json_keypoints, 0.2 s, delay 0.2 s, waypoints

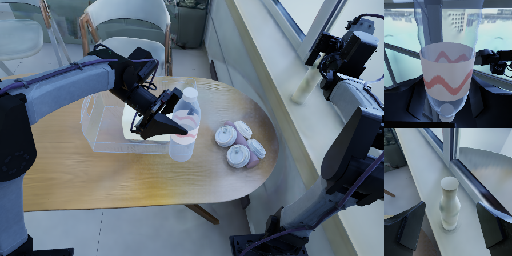R 468 -544 304, 89 -45 -9, -45 -89 0, 86. L 232 -74 263, -47 -81 -35, 86 -50 -1, 63. Camera -127 2 679, 63 -16 -76, -10 -99 12
{"right": {"points": [361.2, -489.8, 314.2, 491.9, -496.7, 304.0, 443.6, -591.5, 303.8]}, "left": {"points": [288.6, 23.2, 305.2, 267.6, -94.7, 262.8, 195.7, -53.0, 264.1]}}

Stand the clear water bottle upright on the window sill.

{"right": {"points": [286.9, -376.6, 334.0, 418.0, -381.5, 327.4, 370.8, -477.4, 327.5]}, "left": {"points": [289.0, 23.0, 305.2, 250.0, -84.6, 263.2, 213.3, -63.1, 263.7]}}
